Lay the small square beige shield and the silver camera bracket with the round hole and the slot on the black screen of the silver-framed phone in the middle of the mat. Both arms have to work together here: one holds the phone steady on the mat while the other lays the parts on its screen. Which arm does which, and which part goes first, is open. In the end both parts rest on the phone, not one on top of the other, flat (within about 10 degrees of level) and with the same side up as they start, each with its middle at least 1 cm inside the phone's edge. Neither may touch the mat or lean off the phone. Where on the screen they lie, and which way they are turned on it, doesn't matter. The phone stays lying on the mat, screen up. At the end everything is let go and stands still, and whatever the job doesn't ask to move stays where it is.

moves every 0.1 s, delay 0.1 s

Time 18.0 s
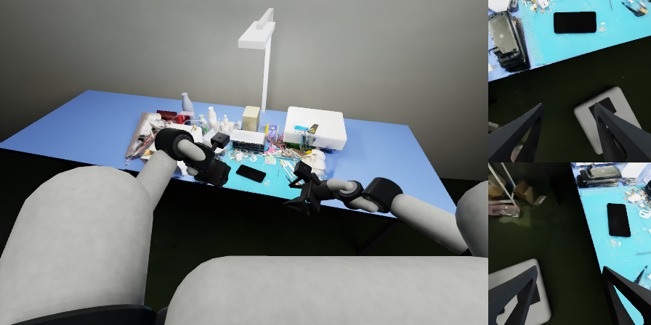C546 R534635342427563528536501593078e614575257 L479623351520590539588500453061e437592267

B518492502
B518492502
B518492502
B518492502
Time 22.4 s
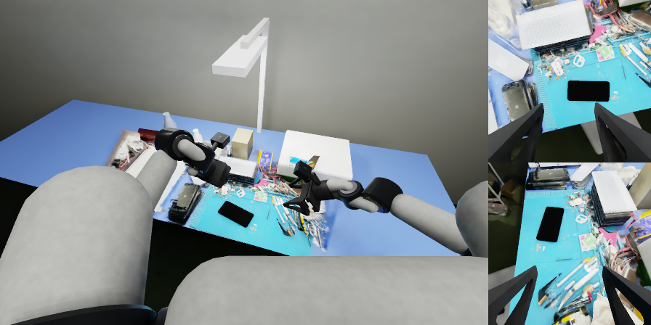C546 R534635342427563528536501593078e614575257 L479623351520590539588500453061e437592267

hold
hold
R491506499500501500500 L504509504501501500485
R482512498500502500500 L509518509502501499485
R472517496499504501500 L512526512502501499491
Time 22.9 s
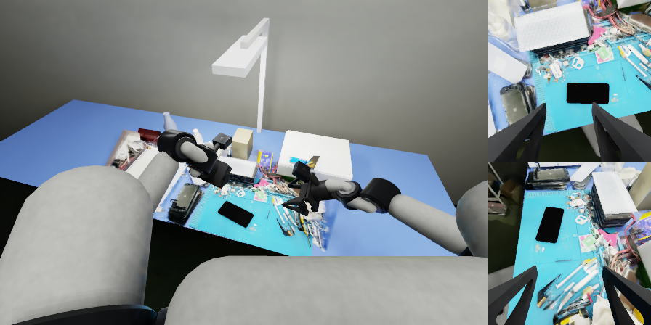C546 R532636342427562528536500593078e613577257 L481626351521589539588500453050e437592267

R470518496500504501500 L512525516504501499500
R475513497500503501500 L512518512503501498500e507502502
R475513497499503501500 L510519512502501499500e511506502
R473516498500504500500 L516523515503501498500
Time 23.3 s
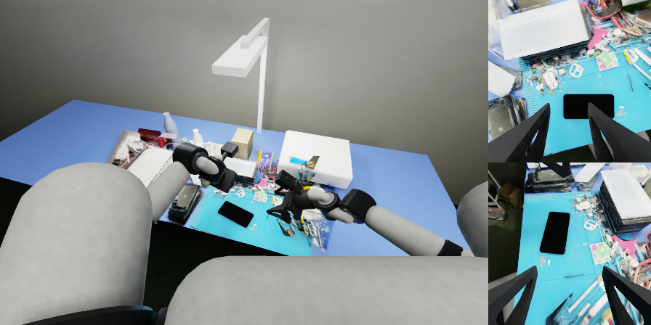C546 R521642340428562531540501592078e606585257 L485636356522588543587501451045e436590269

R470516496500504501500 L519526513503502497500
R471516496500504501500 L518524513503502497500
R473519496499504500500 L515522517504501497500e516507504
R474517496499504501500 L515520514504501497500e517508503
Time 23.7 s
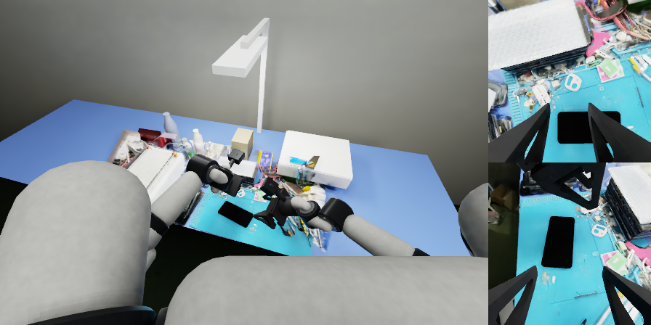C546 R511649339429561535544500590078e599592258 L491647361525586545587501450045e441592270

R480514497500503501500 L514518509502501497500
R486512498 L511519504
R489511498 L508515505501501499500
R490508499500502501500 L508509506
